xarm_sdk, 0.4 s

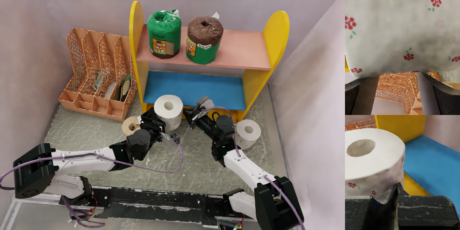R 328 -82 228, 66 75 4, 75 -66 0, 0. L 300 36 219, 92 -38 -14, -20 -10 -98, 55. Camera -127 -50 933, 52 1 -85, 7 -100 2
right.set_servo_cartesian([327.6, -82.0, 228.4, 6.6, -87.6, -138.1])
right.set_gripper_position(0)
left.set_servo_cartesian([300.4, 35.7, 219.0, -98.4, -9.6, -111.0])
left.set_gripper_position(521)

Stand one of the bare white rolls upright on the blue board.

right.set_servo_cartesian([353.8, -57.9, 260.6, 6.7, -85.9, -134.2])
left.set_servo_cartesian([334.2, 9.9, 243.8, -98.1, -10.2, -118.0])
left.set_gripper_position(516)
